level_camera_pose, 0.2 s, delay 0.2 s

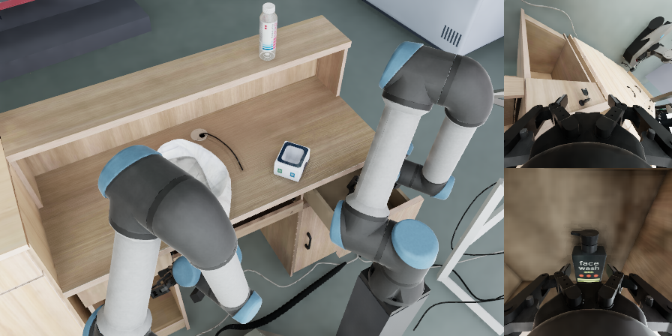R 358 1303 924, -37 91 -20, 47 0 -88, 75. L -285 1229 606, -80 60 1, -32 -42 -85, 85. Camera 1202, 0 76 65, 100 0 0
R589826481463591480547500412075 L429807401420560501468458415085

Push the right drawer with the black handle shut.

R597812482465592485550505413058
